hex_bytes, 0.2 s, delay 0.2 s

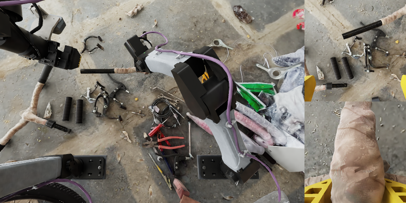R -27 670 367, -2 89 46, 100 -2 8, 46. L -284 422 256, 4 95 30, 97 3 -25, 93. Camera 799, 0 97 26, 100 0 0

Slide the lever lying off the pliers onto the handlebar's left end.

7C487776283676671BFF883682D9757E77998A8000
